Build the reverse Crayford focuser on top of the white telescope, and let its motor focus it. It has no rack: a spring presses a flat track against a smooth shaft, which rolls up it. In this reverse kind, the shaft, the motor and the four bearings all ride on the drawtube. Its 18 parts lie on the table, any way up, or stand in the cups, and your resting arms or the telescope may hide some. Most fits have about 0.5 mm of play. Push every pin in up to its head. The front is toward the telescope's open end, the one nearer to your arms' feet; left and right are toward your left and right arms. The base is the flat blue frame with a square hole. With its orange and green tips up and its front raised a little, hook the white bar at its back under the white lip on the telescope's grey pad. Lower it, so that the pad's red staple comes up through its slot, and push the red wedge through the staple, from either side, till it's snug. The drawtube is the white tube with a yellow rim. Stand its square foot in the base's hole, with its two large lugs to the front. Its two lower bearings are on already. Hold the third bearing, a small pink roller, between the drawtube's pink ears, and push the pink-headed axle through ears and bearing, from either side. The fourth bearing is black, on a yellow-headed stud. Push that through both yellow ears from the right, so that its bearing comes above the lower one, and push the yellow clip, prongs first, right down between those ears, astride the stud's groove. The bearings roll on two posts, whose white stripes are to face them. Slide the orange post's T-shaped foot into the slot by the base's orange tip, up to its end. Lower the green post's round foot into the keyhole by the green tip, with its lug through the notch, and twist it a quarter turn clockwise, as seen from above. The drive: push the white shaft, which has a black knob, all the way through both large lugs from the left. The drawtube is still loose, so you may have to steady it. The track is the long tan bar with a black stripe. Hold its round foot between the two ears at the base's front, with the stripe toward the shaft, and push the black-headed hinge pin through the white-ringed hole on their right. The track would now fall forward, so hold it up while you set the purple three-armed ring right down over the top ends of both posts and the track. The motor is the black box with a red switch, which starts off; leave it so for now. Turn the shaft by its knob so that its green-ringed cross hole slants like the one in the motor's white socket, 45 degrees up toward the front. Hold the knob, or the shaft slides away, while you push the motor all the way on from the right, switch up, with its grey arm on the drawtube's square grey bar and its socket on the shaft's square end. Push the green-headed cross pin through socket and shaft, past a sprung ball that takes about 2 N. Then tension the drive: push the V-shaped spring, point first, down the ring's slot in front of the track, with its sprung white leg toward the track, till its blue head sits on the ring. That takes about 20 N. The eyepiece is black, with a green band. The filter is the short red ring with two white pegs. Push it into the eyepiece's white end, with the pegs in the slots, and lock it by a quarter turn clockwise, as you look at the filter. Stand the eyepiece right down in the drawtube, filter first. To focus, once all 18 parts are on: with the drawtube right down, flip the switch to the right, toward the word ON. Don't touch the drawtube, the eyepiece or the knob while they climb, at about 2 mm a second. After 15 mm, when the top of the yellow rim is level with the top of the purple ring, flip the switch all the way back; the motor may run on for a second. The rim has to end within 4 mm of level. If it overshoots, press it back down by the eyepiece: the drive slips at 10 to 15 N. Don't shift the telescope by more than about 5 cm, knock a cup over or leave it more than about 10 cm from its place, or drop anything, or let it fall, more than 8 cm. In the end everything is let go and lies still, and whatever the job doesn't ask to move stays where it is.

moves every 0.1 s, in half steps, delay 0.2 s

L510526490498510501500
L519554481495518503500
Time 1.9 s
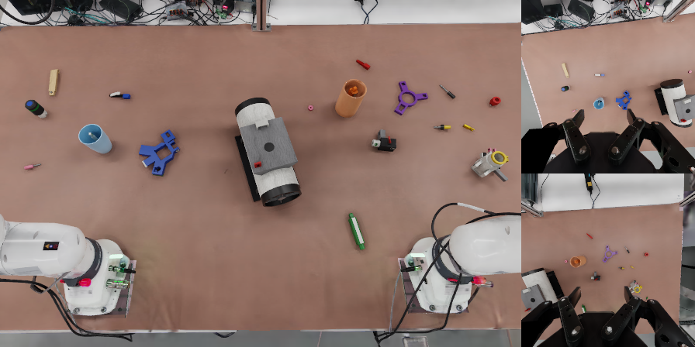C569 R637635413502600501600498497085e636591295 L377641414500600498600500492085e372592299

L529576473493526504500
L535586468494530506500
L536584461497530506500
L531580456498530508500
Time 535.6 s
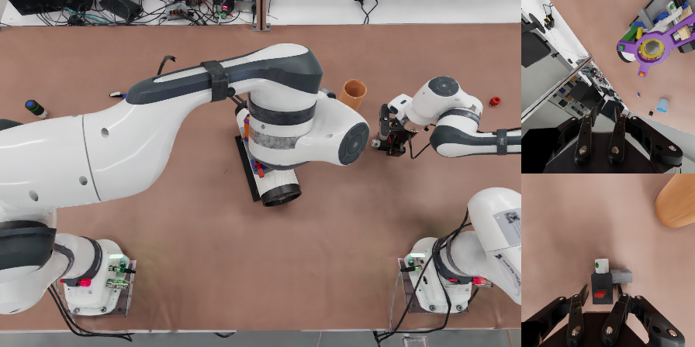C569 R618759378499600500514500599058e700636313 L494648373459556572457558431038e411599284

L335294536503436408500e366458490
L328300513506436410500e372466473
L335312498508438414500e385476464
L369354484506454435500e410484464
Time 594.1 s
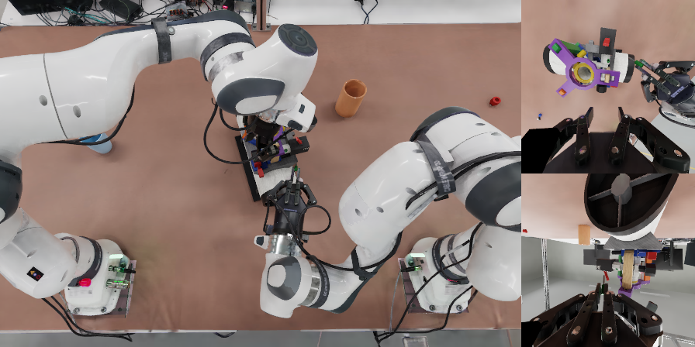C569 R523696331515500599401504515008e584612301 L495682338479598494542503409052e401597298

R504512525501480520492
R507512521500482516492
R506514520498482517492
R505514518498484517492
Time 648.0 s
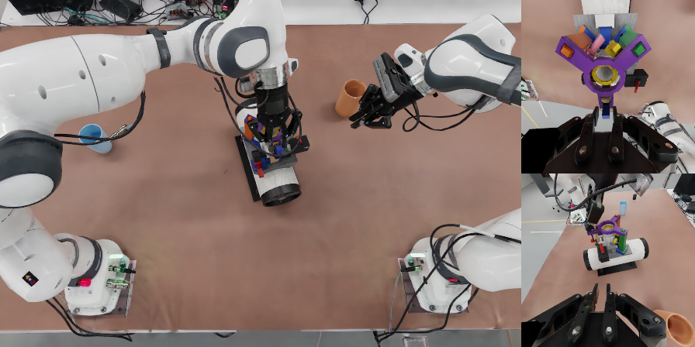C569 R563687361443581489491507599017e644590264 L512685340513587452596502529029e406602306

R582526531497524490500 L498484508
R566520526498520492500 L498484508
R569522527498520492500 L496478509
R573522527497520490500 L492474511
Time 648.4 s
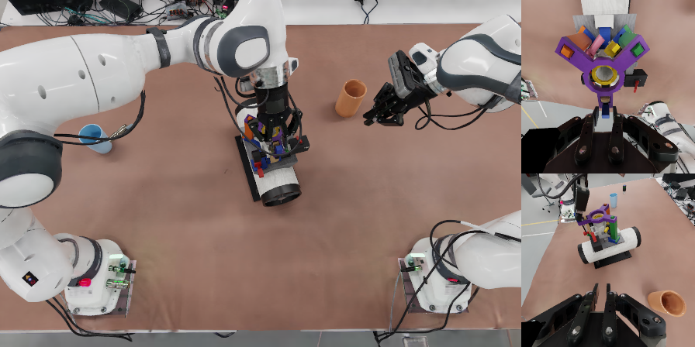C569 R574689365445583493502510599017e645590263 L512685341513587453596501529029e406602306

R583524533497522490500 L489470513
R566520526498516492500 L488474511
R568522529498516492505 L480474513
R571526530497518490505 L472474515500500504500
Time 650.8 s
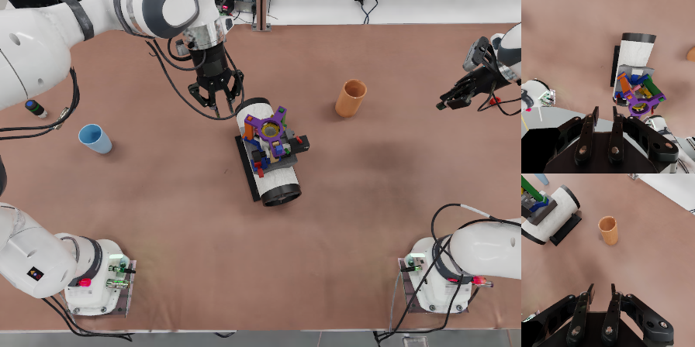C569 R638704388462592507553515584035e642589278 L476674361514591462592502539029e389593298

R589542552493516488500 L393498508506496506500
R574536544494514489500 L411498503505496504500
R576540545493514488507 L408498502505496504500
R580542548493516488507 L404500504507496505500
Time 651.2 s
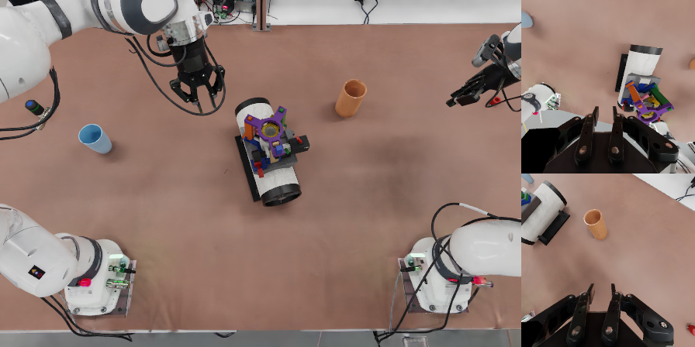C569 R650707393466594508560515578035e642589285 L463675366513592464591503541029e385592295

R589544552492516486506 L396502508507496505500
R574538544493512488500 L413500503506498503500
R579542546493512488500 L412502504506498503506
R582544547493514488500 L408504506506496503506
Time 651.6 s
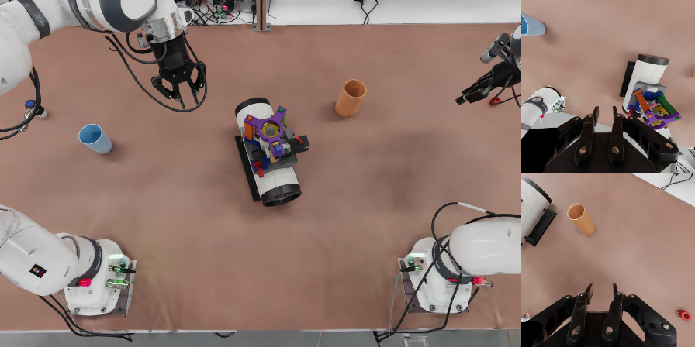C569 R659710397470595508566515573042e642590292 L453675368512593466590504543029e382591292

R591546551493518488500 L401508510507496505506
R576542543493514488500 L416506504506496503500
R577544547493514488507 L414506505508496502500
R578546549493516488507 L412506504508496502500
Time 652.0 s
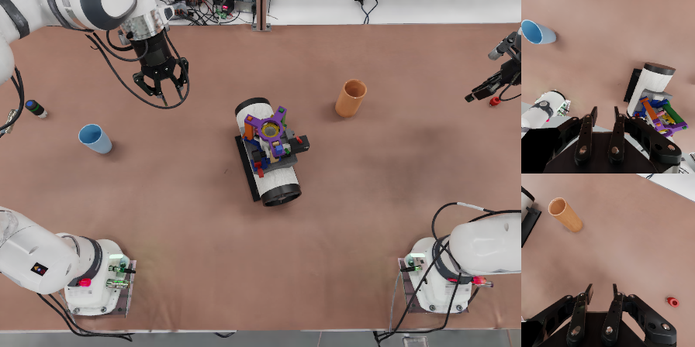C569 R672713401474596508573514567042e643592300 L439677372511594468589505545035e378590290

R587550553493518488507 L402508507508496502500
R572544545494514489500 L419504501506498503500
R576548548494514489500 L417506501506498503500
R578550549494516489500 L413508503506496503500
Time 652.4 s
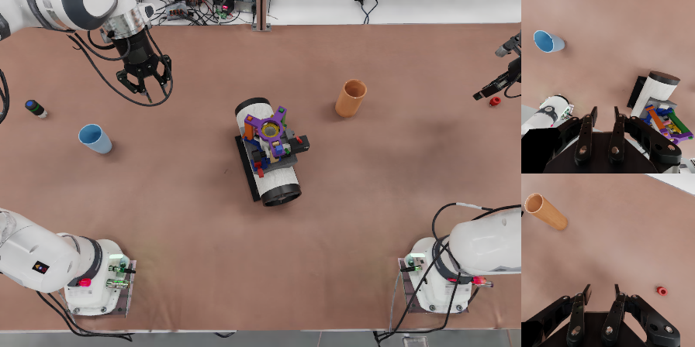C569 R682717405479597508579512560049e644595308 L428679376511595470588504547035e376589288

R586552554493518488500 L404512508506496503500
R571548548495516491500 L420508502505496502500
R572552550494516489500 L419510501505498502506
R573556552494518489500 L415510502506498503506
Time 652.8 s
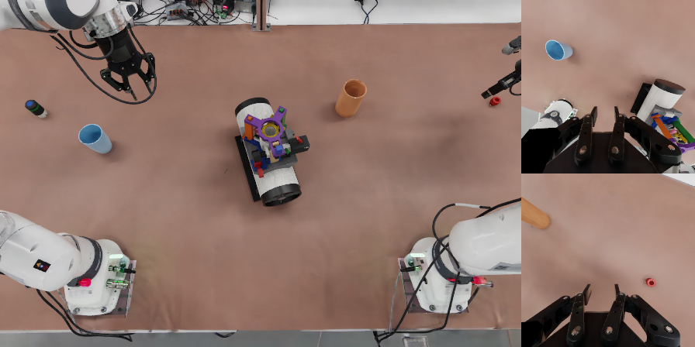C569 R693721409484598506584511553049e646599315 L417681379511595472587504549035e374589288

R582558556494520489500 L407512504509496504506
R568552550497516490500 L425508499506498503500
R570556551497518490500 L422510499505496502500
R571560553495520491500 L419510501506498503500
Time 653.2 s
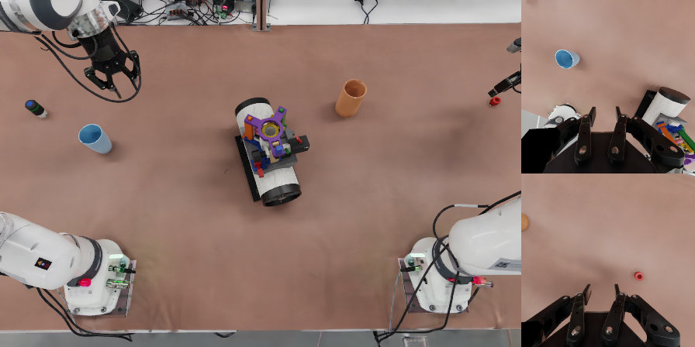C569 R703725413489599505589508544049e648604323 L406683383510596474586504550041e372589287

R578564556496522488500 L408514506506496503500
R563556550497516490500 L425510499506498503500
R563562550495518491500 L423512500505498502505
R566568551494522489500 L421516501506498503505
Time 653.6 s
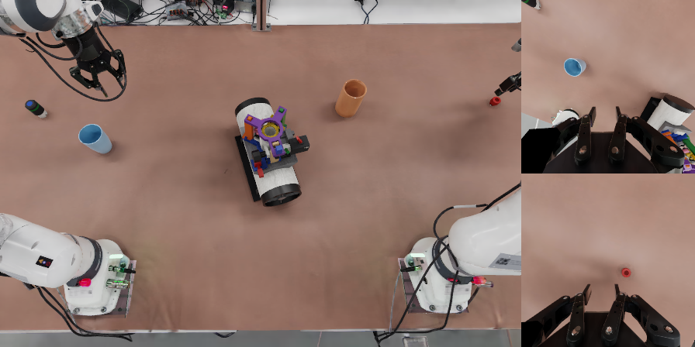C569 R714730417494600503594505534049e651611330 L394685386510597476585504552041e371589287

R574572553494526489500 L412520506506496503505
R559564546495518491500 L428516502504498503500
R536552537497510495500 L425518504504498503500
R514538531 L421522509505498504500
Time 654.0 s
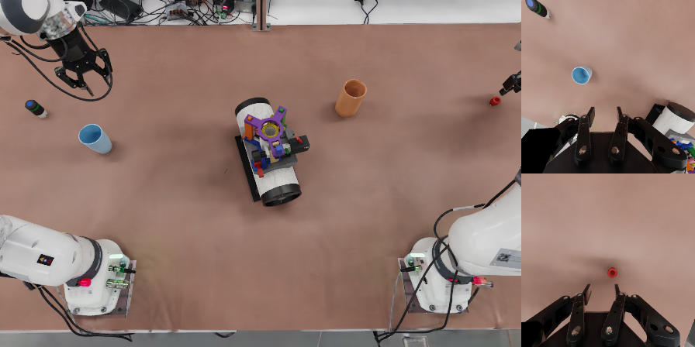C569 R722736420498600501597501524049e653617336 L385687388510597479584503554046e370589287

R500524525 L412528513505496504500
R495518521 L428524509
R494516519 L426528510502496504500
R495518516 L422530515503498505500
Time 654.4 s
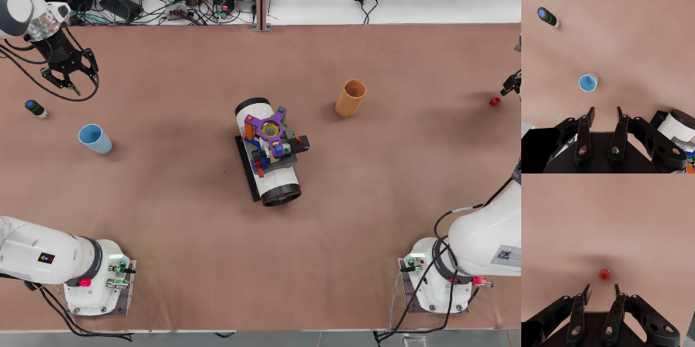C569 R726739422500600500598500521049e655622340 L374690390509598482583502555046e369589288

R496520514 L412534518503498505500
R498518510 L430528513
R499512507 L427528512502498504506
R500504504 L423528517503496505506
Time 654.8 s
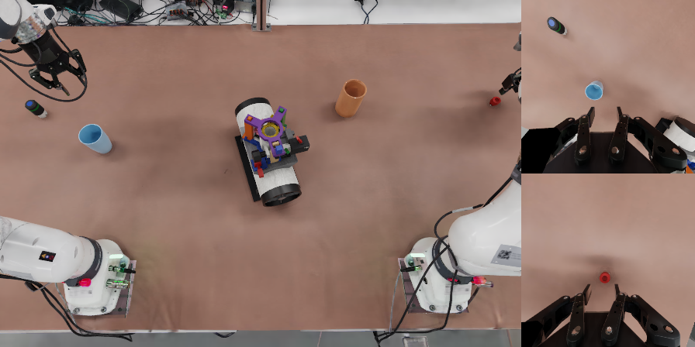C569 R725741424499600501598501520049e655623341 L362694393509598484582502557046e368590291

L414530521503496505506
R499494498 L429524515
R500494496 L425526517500498504500
R498496496 L422528524503496505500
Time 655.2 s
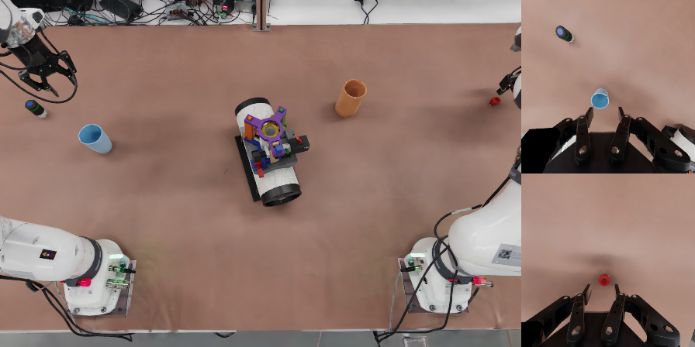C569 R725742425500600500598500521049e654625342 L353698395508599486581501559052e367590294

R497496495 L412532527503496505500
R495498496 L429526520
R495498496 L429528520501496502505
R495498496 L428532523501496502505
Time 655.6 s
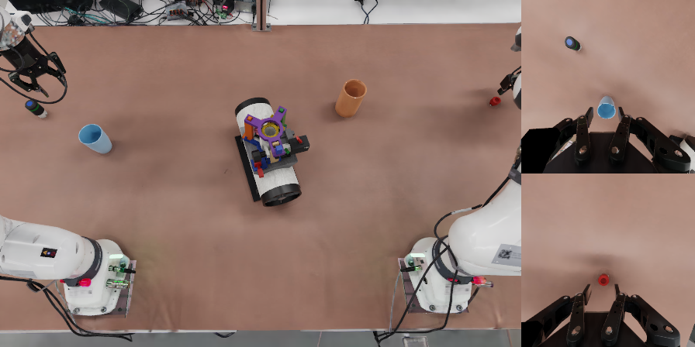C569 R726742425500600500598500521049e654625342 L340703398506599488580502561052e366592299

R495498496 L421536526503494501505
R495498496 L440530523
R495498496 L438534524504494498500
R495498496 L435536528504494500500
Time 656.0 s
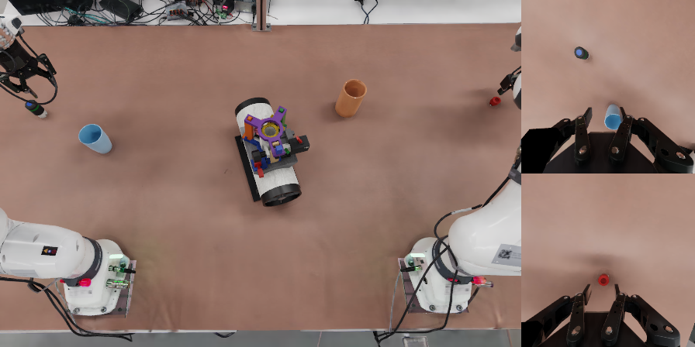C569 R726742425500600500598500521049e654625342 L331707400504599489579504561057e366594304

R495498496 L426540531506494499500
R496498497 L443532524504494498500
L438536524504494498500
L435540528505494497500
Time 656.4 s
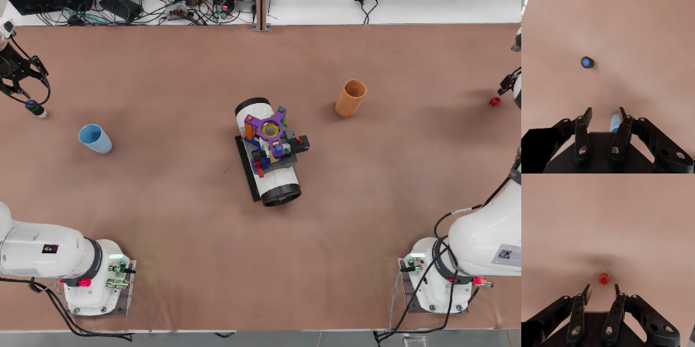C569 R725741424500600500598500521049e654624342 L319713403502600492577504563057e364597310

L427544530506492499500
L440536523505494497500
L438542524504494498500
L437544527506492499500
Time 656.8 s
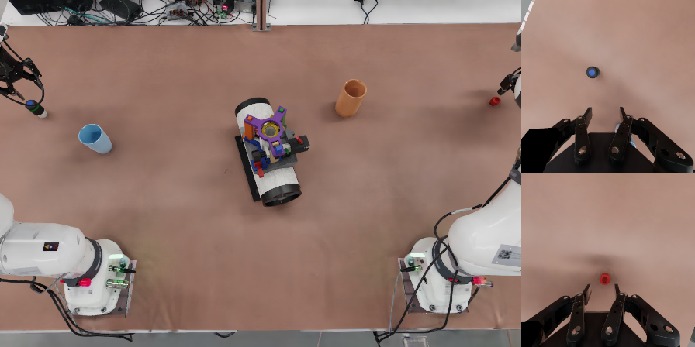C569 R725741424500600500598500521049e654624341 L311717406502600494576503565057e363600316

L434548529506492499500
L443542524506494499500
L448538521504494500500
L457534521504494500500
